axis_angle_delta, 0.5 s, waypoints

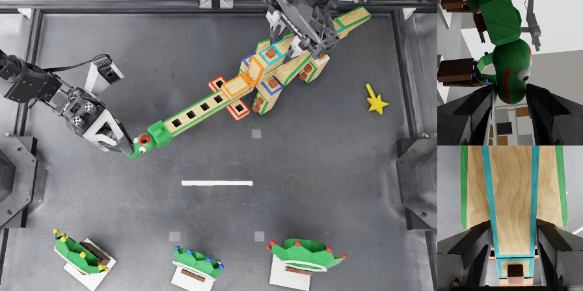R 232 -122 141, -20 26 -94, -81 -58 1, 31. L 34 153 141, -60 -80 5, -3 8 100, 24. Camera -156 -1 806, 29 0 -96, 0 -100 0

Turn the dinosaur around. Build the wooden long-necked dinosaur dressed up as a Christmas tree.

right position: -0.2 0.3 -0.1; rotation: 0.94 0.29 -0.20 0.6; gripper: 0.0
left position: 0.5 0.2 -2.1; rotation: 0.26 0.48 0.84 2.4; gripper: 0.0
